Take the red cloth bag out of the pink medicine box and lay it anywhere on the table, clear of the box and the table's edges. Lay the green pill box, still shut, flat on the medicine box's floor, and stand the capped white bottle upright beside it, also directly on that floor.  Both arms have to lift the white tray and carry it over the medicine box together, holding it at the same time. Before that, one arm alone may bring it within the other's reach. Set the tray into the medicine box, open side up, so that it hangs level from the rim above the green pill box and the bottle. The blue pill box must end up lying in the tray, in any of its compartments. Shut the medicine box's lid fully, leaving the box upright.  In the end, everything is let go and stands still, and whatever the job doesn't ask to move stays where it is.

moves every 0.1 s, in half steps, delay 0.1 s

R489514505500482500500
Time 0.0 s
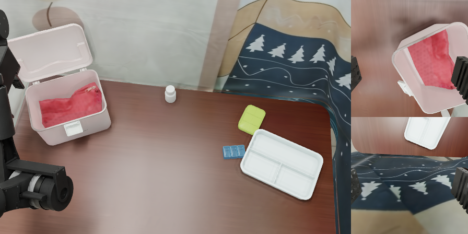C562 R604666324500600496510504599080e578529275 L396702368499600502512499599080e415689309

R472530517500462500500
R453552525500434502500
R437568531500414502500e527532547
R431576530498408502500e526540555
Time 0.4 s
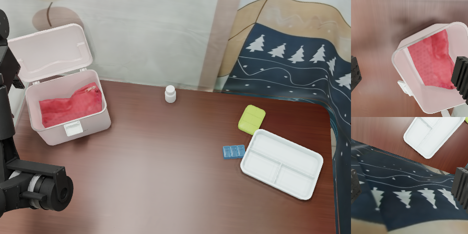C562 R598673328503600497473504596080e580532279 L396702368499600502512499599080e415689309

R427578530498406504500
R429578530498406504500
R429578528498408502500
R429580528498408502500
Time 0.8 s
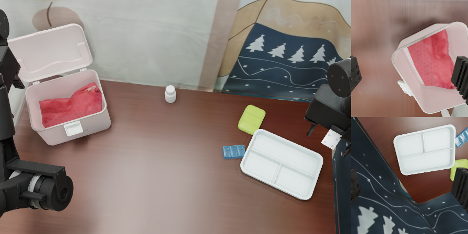C562 R584690335503600498412504547080e584543292 L396702368499600502512499599080e415689309

R429580528498406502500e509568563
R427580528498406504500e515574563
R424580527496406504500
R428582526496408502500
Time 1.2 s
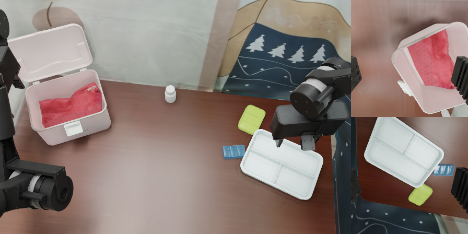C562 R573704341504600499401504483080e585555303 L396702368499600502512499599080e415689309

R426582526498406504500
R426582524498408504500e514594551
R426582524498408502500e515602549
R422580523496410504500
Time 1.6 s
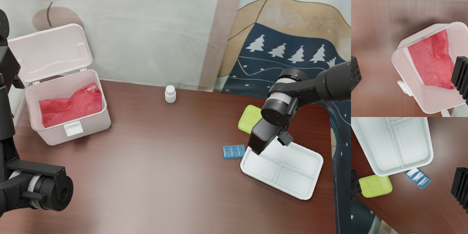C562 R558722349503600501446503416080e586575315 L396702368499600502512499599080e415689309

R426580522496408504500
R432590518496422504500
R441596513496436504500
R462578502498466502500e502594516
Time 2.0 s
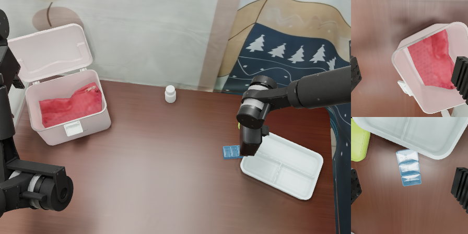C562 R548736355502600500498500400080e587593321 L396702368499600502512499599080e415689309

R479560492498494502500e509568509
R485532492
R489510495
R488504497
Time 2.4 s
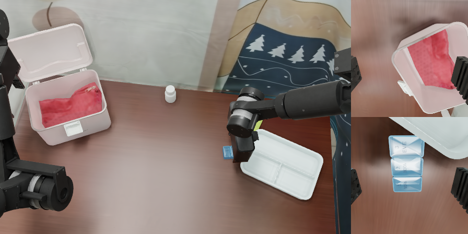C562 R545746354501600499508499400080e587606323 L396702368499600502512499599080e415689309

R488502497
R488502497
R488502499
R494502499
R496500498
hold
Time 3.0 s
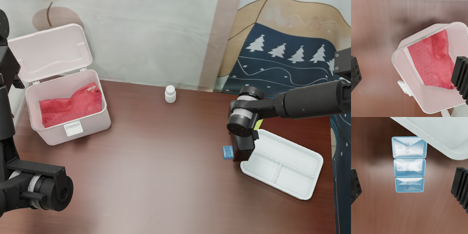C562 R545746355501600500508500400080e587606323 L396702368499600502512499599080e415689309

hold
R494514497500498500475
R489528495500496500475
R491534493500498500490
R495534494e510542501
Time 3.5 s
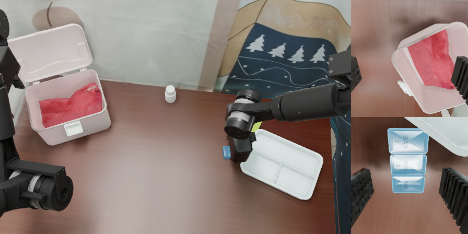C562 R543750354501600500509500400057e586610323 L396702368499600502512499599080e415689309

R498532496e516542500
R496528496
R502516496500500500460
R500506498500498500460
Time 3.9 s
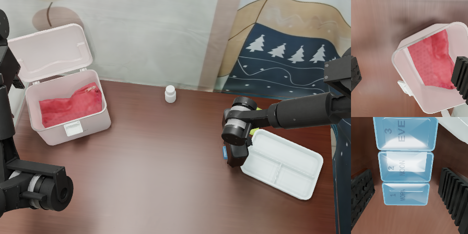C562 R542755354501600500510500400048e587615323 L396702368499600502512499599080e415689309

R500500500500500500460
R500500500500500500463
R500500498498500500463
R500500500500500500463
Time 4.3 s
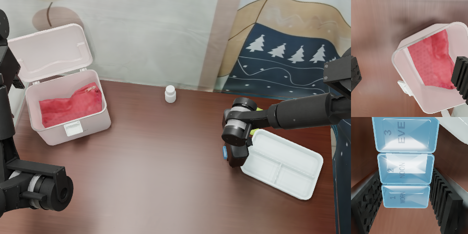C562 R542756354501600500510500401037e587616323 L396702368499600502512499599080e415689309

hold
hold
hold
hold
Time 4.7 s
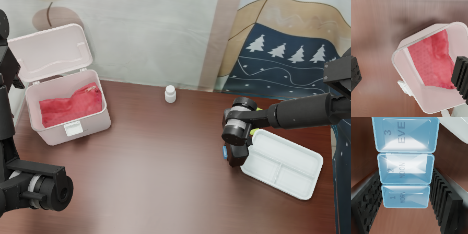C562 R542756354501600500510500401037e586616323 L396702368499600502512499599080e415689309

R490500503
R481498508
R475498511
R475498511e500522498
R483466506e514492500
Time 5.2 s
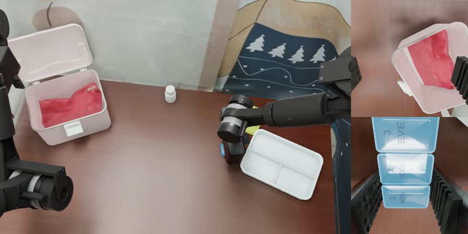C562 R538755356501600500511500401037e586615323 L396702368499600502512499599080e415689309

R492436501
R517414508500512500490
R536404512500524500490
R542430515502524500490
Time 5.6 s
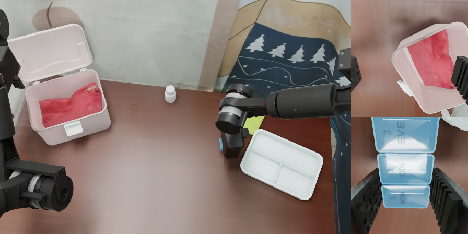C562 R541740356501600499501499400037e590608323 L396702368499600502512499599080e415689309

R540458516502522500490
R525482507500512500490e528488497
R508496501e516502498
hold
